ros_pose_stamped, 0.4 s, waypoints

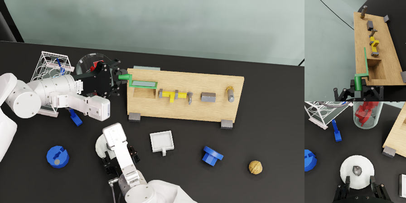R 497 104 49, 65 40 -65, 52 -85 0, 42. L 656 108 174, 53 -74 -42, -64 -3 -76, 16. Camera 192 -28 1007, 44 6 -90, 13 -99 0
right_pose: {position: {x: 0.4975, y: 0.1038, z: 0.0492}, orientation: {x: -0.874, y: -0.245, z: -0.403, w: 0.114}}
right_gripper: {position: 0.0418}
left_pose: {position: {x: 0.6556, y: 0.1081, z: 0.1737}, orientation: {x: -0.473, y: 0.697, z: -0.539, w: 0.014}}
left_gripper: {position: 0.0159}

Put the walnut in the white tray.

right_pose: {position: {x: 0.4686, y: -0.0606, z: 0.0717}, orientation: {x: -0.927, y: -0.199, z: -0.310, w: 0.077}}
right_gripper: {position: 0.0567}
left_pose: {position: {x: 0.6557, y: 0.1082, z: 0.1737}, orientation: {x: -0.473, y: 0.697, z: -0.539, w: 0.014}}
left_gripper: {position: 0.0129}
